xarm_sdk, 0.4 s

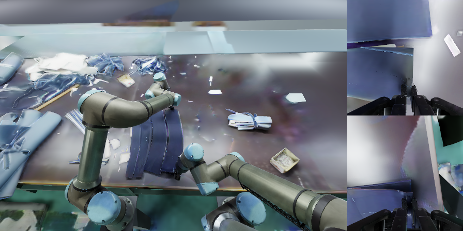R 197 -1 71, 7 24 -97, -96 29 0, 9. L 709 32 70, 3 -26 -97, 99 13 0, 8. Camera -93 1 915, 65 2 -76, 1 -100 -2
right.set_servo_cartesian([196.7, -1.2, 71.2, 179.9, 14.6, -106.6])
right.set_gripper_position(86)
left.set_servo_cartesian([709.1, 31.8, 69.7, -180.0, 14.9, 97.4])
left.set_gripper_position(82)

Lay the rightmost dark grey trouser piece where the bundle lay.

right.set_servo_cartesian([199.9, -1.2, 95.0, 179.9, 14.8, -106.6])
right.set_gripper_position(0)
left.set_servo_cartesian([706.7, 31.1, 96.4, -180.2, 15.0, 97.3])
left.set_gripper_position(5)
